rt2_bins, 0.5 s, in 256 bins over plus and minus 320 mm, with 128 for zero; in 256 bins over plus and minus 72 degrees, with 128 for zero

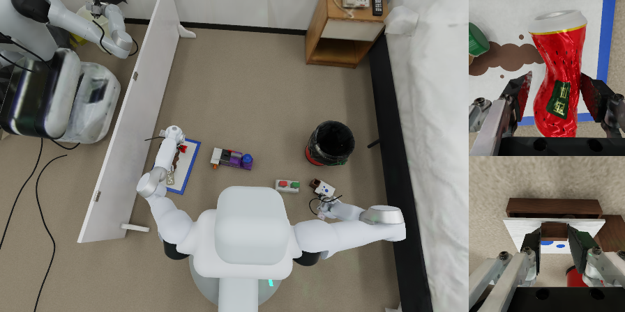R 279 -552 48, 41 -24 -88, 50 86 0, 28. L 554 433 85, 11 16 -98, 97 -25 7, 53. Camera 29 30 1491, 32 1 -95, 5 -100 0

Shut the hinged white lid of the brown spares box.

0 128 128 126 127 127 128 149 128 128 128 128 128 128 224
